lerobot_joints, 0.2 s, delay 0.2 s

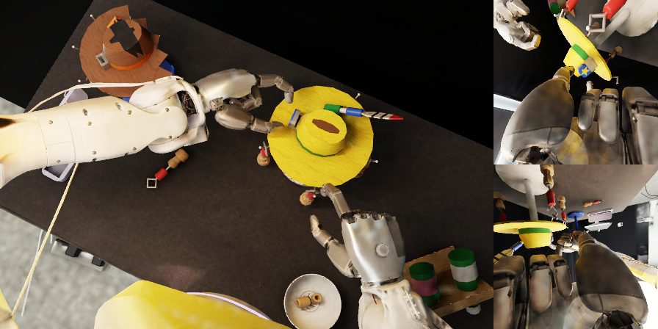R joints 75 -64 -15 122 -113 -30 -25, 386 -37 212, 30 67 -68, -88 -7 -47, 38, tips -45 -70 196, -43 -119 200, -22 -78 100, -2 -81 93, 16 -87 81. L joints 82 -54 -16 91 -48 -17 10, 511 99 207, 6 -88 -46, 99 12 -10, 43, tips -47 70 192, -45 126 198, -20 79 100, 0 81 94, 18 85 83. Camera 246 37 955, 20 10 -98, 45 -90 0
{"right_j1.pos": 74.5, "right_j2.pos": -63.6, "right_j3.pos": -15.1, "right_j4.pos": 122.4, "right_j5.pos": -113.3, "right_j6.pos": -30.1, "right_j7.pos": -24.6, "right_grip.pos": 40, "right_thumb_x.pos": -45.4, "right_thumb_y.pos": -70.2, "right_thumb_z.pos": 196.4, "right_index_x.pos": -42.9, "right_index_y.pos": -119.1, "right_index_z.pos": 199.9, "right_middle_x.pos": -21.8, "right_middle_y.pos": -78.0, "right_middle_z.pos": 99.6, "right_ring_x.pos": -1.6, "right_ring_y.pos": -80.8, "right_ring_z.pos": 92.9, "right_little_x.pos": 16.2, "right_little_y.pos": -87.5, "right_little_z.pos": 81.2, "left_j1.pos": 82.3, "left_j2.pos": -54.1, "left_j3.pos": -16.2, "left_j4.pos": 90.8, "left_j5.pos": -47.6, "left_j6.pos": -17.0, "left_j7.pos": 9.7, "left_grip.pos": 44, "left_thumb_x.pos": -47.4, "left_thumb_y.pos": 69.7, "left_thumb_z.pos": 192.4, "left_index_x.pos": -45.1, "left_index_y.pos": 125.6, "left_index_z.pos": 198.2, "left_middle_x.pos": -19.6, "left_middle_y.pos": 78.7, "left_middle_z.pos": 100.3, "left_ring_x.pos": 0.0, "left_ring_y.pos": 80.6, "left_ring_z.pos": 93.7, "left_little_x.pos": 18.3, "left_little_y.pos": 85.1, "left_little_z.pos": 82.7}

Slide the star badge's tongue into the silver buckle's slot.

{"right_j1.pos": 73.5, "right_j2.pos": -55.7, "right_j3.pos": -14.7, "right_j4.pos": 117.8, "right_j5.pos": -114.1, "right_j6.pos": -29.9, "right_j7.pos": -28.4, "right_grip.pos": 40, "right_thumb_x.pos": -45.6, "right_thumb_y.pos": -70.0, "right_thumb_z.pos": 196.5, "right_index_x.pos": -43.1, "right_index_y.pos": -119.6, "right_index_z.pos": 200.0, "right_middle_x.pos": -21.8, "right_middle_y.pos": -78.1, "right_middle_z.pos": 99.5, "right_ring_x.pos": -1.6, "right_ring_y.pos": -80.8, "right_ring_z.pos": 93.0, "right_little_x.pos": 16.2, "right_little_y.pos": -87.5, "right_little_z.pos": 81.2, "left_j1.pos": 75.6, "left_j2.pos": -67.2, "left_j3.pos": -15.2, "left_j4.pos": 100.4, "left_j5.pos": -28.1, "left_j6.pos": -15.4, "left_j7.pos": 8.1, "left_grip.pos": 56, "left_thumb_x.pos": -48.9, "left_thumb_y.pos": 66.4, "left_thumb_z.pos": 193.0, "left_index_x.pos": -46.9, "left_index_y.pos": 130.1, "left_index_z.pos": 199.0, "left_middle_x.pos": -19.6, "left_middle_y.pos": 78.7, "left_middle_z.pos": 100.3, "left_ring_x.pos": -0.1, "left_ring_y.pos": 80.6, "left_ring_z.pos": 93.7, "left_little_x.pos": 18.3, "left_little_y.pos": 85.1, "left_little_z.pos": 82.7}
